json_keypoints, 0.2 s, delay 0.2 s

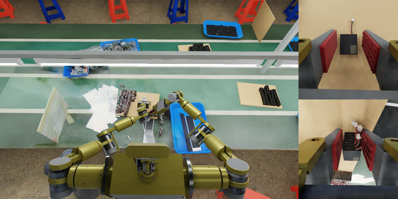R 566 -15 38, 0 57 -82, -100 0 0, 23. L 686 36 32, 64 -5 -76, -8 -100 0, 33. Camera -151 -10 1369, 54 1 -84, 1 -100 0
{"right": {"points": [565.8, -82.9, 137.0, 587.5, -15.0, 38.1, 544.6, -15.0, 37.9]}, "left": {"points": [608.9, 41.7, 124.0, 684.0, 9.6, 32.3, 688.3, 61.9, 32.5]}}

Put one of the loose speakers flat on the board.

{"right": {"points": [565.8, -82.8, 137.0, 594.3, -15.0, 38.1, 537.8, -15.0, 37.9]}, "left": {"points": [608.2, 42.7, 132.1, 682.8, 7.0, 40.4, 688.1, 65.2, 40.6]}}
